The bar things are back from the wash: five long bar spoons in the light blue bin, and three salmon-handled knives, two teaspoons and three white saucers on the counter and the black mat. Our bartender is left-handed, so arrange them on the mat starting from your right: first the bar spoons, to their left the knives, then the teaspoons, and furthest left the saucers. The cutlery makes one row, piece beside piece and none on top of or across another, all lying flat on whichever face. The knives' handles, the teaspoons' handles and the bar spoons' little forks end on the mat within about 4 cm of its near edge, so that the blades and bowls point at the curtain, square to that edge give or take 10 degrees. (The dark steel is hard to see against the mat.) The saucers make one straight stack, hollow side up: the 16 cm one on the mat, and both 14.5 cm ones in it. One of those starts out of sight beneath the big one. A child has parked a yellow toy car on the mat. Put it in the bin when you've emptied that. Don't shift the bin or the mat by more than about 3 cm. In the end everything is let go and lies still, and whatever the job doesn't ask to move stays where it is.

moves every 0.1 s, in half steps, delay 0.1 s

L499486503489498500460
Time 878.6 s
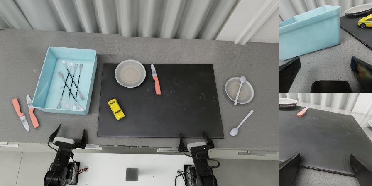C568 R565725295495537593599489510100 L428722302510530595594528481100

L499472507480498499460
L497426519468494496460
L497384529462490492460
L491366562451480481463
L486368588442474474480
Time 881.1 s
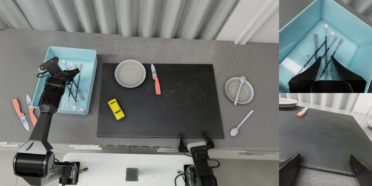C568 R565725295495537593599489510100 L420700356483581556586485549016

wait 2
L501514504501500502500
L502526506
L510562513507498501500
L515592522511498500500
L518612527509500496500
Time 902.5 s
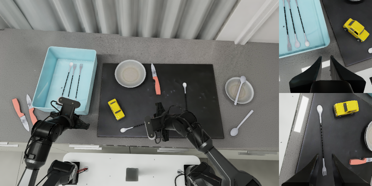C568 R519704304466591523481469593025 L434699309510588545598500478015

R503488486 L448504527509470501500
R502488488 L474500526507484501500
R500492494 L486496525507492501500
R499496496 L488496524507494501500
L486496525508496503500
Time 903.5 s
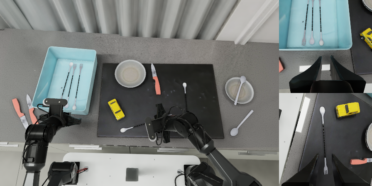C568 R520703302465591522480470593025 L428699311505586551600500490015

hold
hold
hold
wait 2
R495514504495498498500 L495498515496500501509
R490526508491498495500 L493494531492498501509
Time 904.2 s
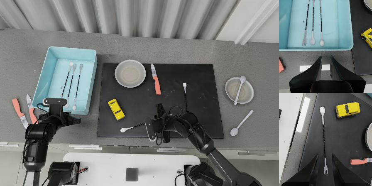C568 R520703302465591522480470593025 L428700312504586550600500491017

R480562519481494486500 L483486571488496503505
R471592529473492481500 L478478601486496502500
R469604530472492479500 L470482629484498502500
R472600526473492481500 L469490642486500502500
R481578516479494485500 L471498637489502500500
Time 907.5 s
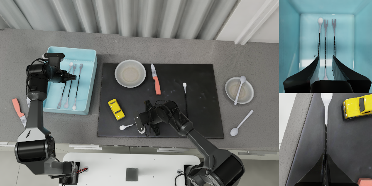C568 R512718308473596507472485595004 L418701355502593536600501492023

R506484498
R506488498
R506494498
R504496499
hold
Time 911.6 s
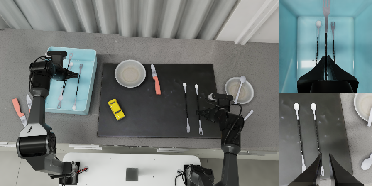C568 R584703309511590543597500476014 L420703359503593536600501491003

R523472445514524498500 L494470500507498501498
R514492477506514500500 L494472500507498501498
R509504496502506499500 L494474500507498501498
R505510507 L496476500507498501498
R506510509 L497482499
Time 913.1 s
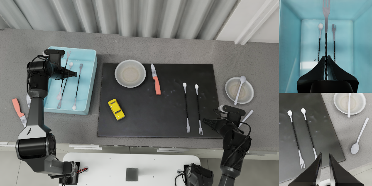C568 R587700302517586548594501465014 L419699359501592539600502492003

hold
L516498496500508500498
L531494492500514500498
L572488480503530501498
L612484468504546500498
L647482458504562500498
L663482454506570500498
L669484449506574500498
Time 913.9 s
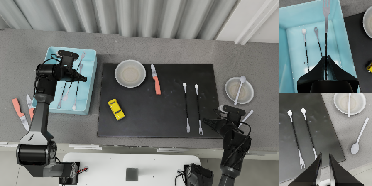C568 R587700302517586548594501465014 L436695355510590541594504467003

L671486448506574500498
L670496446504574499498
L673502448504574499498
L673516448502572499498
L674532449498572501498
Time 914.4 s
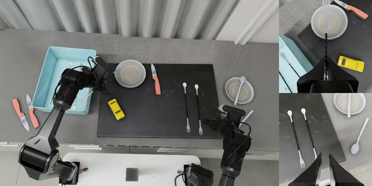C568 R587700302517586548594501465014 L469691344530588536566508425003

L673546452497568503498
L671552453497566503498
L667554450498564501498
L668554447500562500498
L651566452498554501498
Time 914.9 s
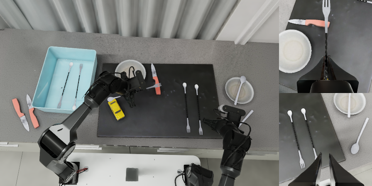C568 R587700302517586548594501465014 L506702334540590517520510402003

L633578455496546501498
L583592466491528504498
L545598473486514508498
L520582479486506508498
L510570477486504508498
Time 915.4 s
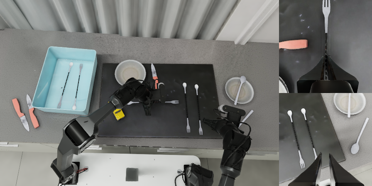C568 R587700302517586548594501465014 L521719330537593506500506400003

L507550475488504507498
L507536474489504504498
L507526474488504503498
L504522473490504502498
L504520473490504502498
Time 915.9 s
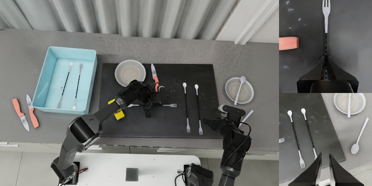C568 R587700302517586548594501465014 L521726329533594503500503400003

L504520473490504502498
L502518473491504504514
L502518473491504504513
L502508473492504501508
L501500471492504501500
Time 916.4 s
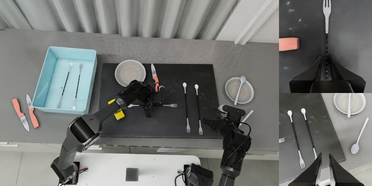C568 R587700302517586548594501465014 L522727330534594503500503400015

R486500503499488498509 L503486475495504498500
R471500509498474494509 L503470480498502494500
R437502521493442488505 L498440484504500490500
R406502529491414482500 L492410490509498485500
R383502536489392478500 L451410485504484490500
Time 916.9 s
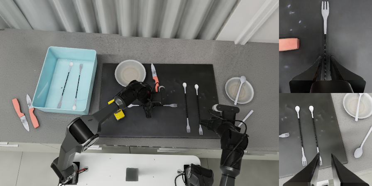C568 R581700304511587548599496484022 L522723329536593504500504400015

R371498539491382478500 L409426478497472497500
R363496540493378477500 L370444473490458502500
R357496541493376477500 L347452473489448504500
R350496541495376478500 L339454470492442501500
R347496538497376477500 L339456470494440500500
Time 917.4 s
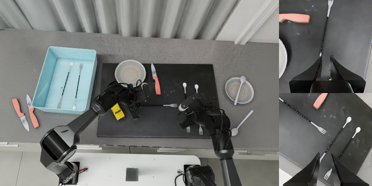C568 R555702314487591540576483563022 L501709324535593511522503403015

R356494532503386481500 L340460472497436497500
R364494527505396485500 L340464472499432496500
R400492514505424491500 L340472472501428493500
R431488504504446494500 L341478474503424492500
R462484492502470499500 L339492476505416491500
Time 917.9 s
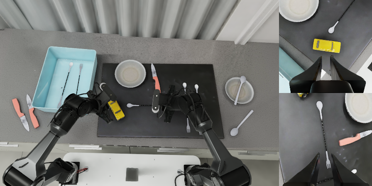C568 R529704324474593526513476596022 L467698318530591529564503423015

R483480485501486502500 L338504477505410491500
R493480481499492503500 L347518480506410493500
R494480481499496503500 L360528483504414494500
R496480480 L396528494502434495500
R496480480 L428524503501452497500
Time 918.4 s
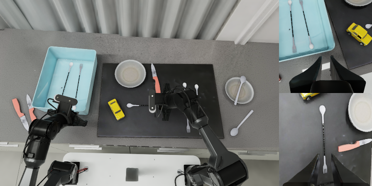C568 R526705325474593525506476597023 L435697311512587548597501474015

R498480484 L461518511500474500500
R498484490 L479516517498486501500
R500490494 L490514519496494501500
R499496498 L492512518
L494512517
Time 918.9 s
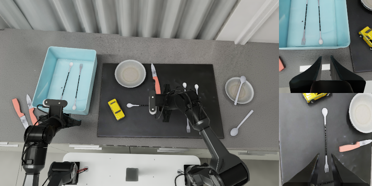C568 R526702323472593524505476597023 L429698310506586550599500488015

L494512517
L495510515
L496508512
L497506508
L499504503
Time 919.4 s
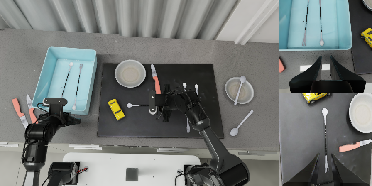C568 R526702322472593524505476597023 L428699311505586550599501490015

hold
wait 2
R496514506496498501500 L499498513497498499500
R494526511494496500500 L497494529495496498500
R484562526485496500500 L495486569490496496500
R477594539476494499500 L493480600486494493500
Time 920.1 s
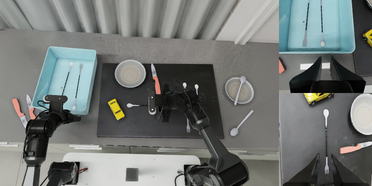C568 R524705323471594520502480598023 L427699317503588547600500492015

R477606546474496500500 L492484630485496489500
R480600542477498501500 L492490641484500487500
R490578528480500499500 L494498636488502487500
R498560516484500498500 L496502624493504488500
R504540505488502498500 L500500586497504488500
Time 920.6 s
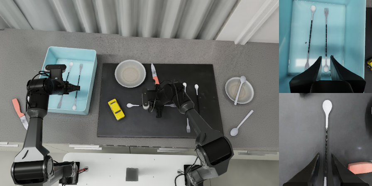C568 R520725329473596503499496600023 L424702348508593536600493496015

R507528501491502499500 L505492554501506491500
R506518500491502499500 L507480519502506495500
R507514497491502499500 L510472498505504496500
R507510497493502499500 L512468487505504496500
R509510494493502499500 L511466485505502496500
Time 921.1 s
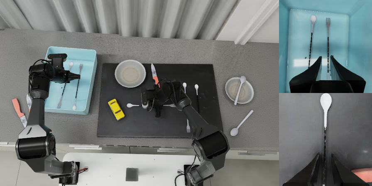C568 R520728330473596501499499600023 L423705357510593534599491495015

R509510494496502500477 L511466485505502496500
R509510494496502500477 L511466485505502496500
R508510499497502499490 L509470485
R510510498 L507476491
R507510497 L504486494
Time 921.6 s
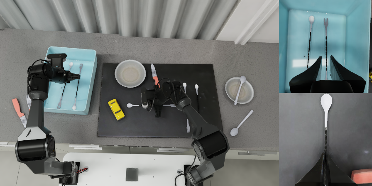C568 R520728330472596500499500600004 L424702355512593535599489494015

R507508497 L501494497
R507508497
R507508497
R506506498
R506508498
R506494498502502499497
R504482500506502500497
R503454501514500503497
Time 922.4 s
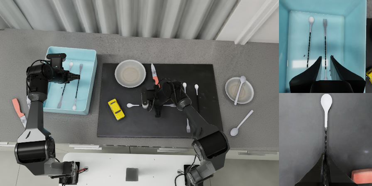C568 R520728330472596500500500600004 L424701355512593536599489494015

R503424501522500506497
R498416501525500507497
R492420501523500510497
R491444499514500507497
R489462500509498505497
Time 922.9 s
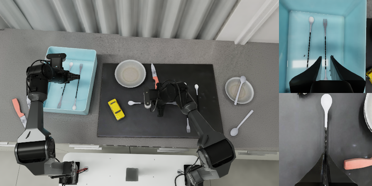C568 R521719330470595510500489599004 L424701355512593536599489494015

R490472502506500504497
R490472502506500504497
R490472502506500504497
R490472502506498504497
R491476499506498504497
R493482499
R492490497
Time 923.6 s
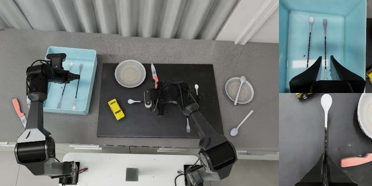C568 R521716331469594513500487599004 L424701355512593536599489494015

R495496498
R495500498
R497500499
R513500499498510501497 L503514503
R528502500498520501497 L505528507
R566508499494546500497 L510564513504500499500
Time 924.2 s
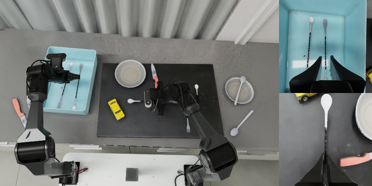C568 R521715330468594514503487599004 L424702355512592536599489494015

R604514501491570499497 L514596518505500496500
R642518505492596501497 L520612518
R665520507494610502497 L523612519
R675520507495620504497 L520598511495502498500
R678522508498622505497 L515580505490502497500
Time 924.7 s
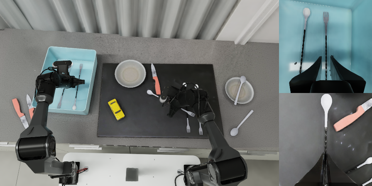C568 R544716329477594523555493583004 L426719357514591538599487495015

R675522507499620507497 L512558497488502498500
R671522507501618508497 L512546493489502500500
R650528504500600504497 L512536493489502500500
R634534500497586503497 L511532491491502499500
R592546498491554499497 L510528492491502499500
